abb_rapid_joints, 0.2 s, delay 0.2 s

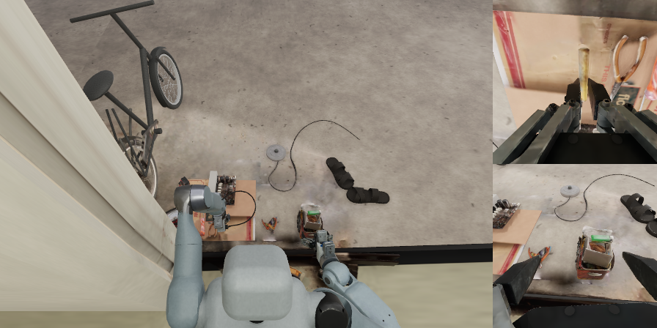R joints -115 32 43 138 60 -19 29, 383 -282 283, 82 9 -57, 12 -99 1, 101. L joints -42 -87 143 -82 -3 -16 6, 503 169 86, 10 -5 -99, -8 100 -6, 11. Camera -102 11 1548, 57 2 -82, 0 -100 -2
T_ROB_R: MoveAbsJ [-115.1,31.8,43.2,138.3,59.9,-18.5,28.5], vmax, fine, tool0;
T_ROB_R: g_MoveTo 101.4;
T_ROB_L: MoveAbsJ [-41.6,-87.3,143.2,-81.6,-2.9,-15.6,5.7], vmax, fine, tool0;
T_ROB_L: g_MoveTo 10.6;

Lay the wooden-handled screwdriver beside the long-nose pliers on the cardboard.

T_ROB_L: MoveAbsJ [-42.8,-87.6,145.5,-83.0,1.8,-18.2,5.2], vmax, fine, tool0;
T_ROB_L: g_MoveTo 0.0;
